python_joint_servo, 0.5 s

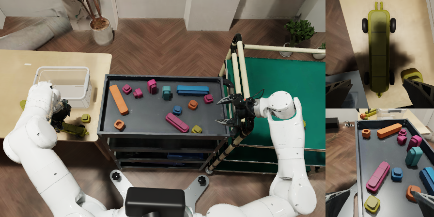R joints -37 -26 52 -77 32 16 86, 461 -253 300, 14 78 -61, 99 -15 4, 75. L joints -26 -53 88 -59 132 25 50, 454 469 127, 1 1 -100, 98 -20 1, 64. Camera 8 -3 1199, 45 0 -89, 4 -100 3
right.servo_j([-0.649, -0.454, 0.907, -1.346, 0.555, 0.282, 1.509])
right.gripper.move(0.075)
left.servo_j([-0.456, -0.923, 1.545, -1.030, 2.308, 0.432, 0.867])
left.gripper.move(0.064)

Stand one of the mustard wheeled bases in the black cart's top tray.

left.servo_j([-0.186, -0.945, 1.477, -0.855, 2.282, 0.459, 0.792])
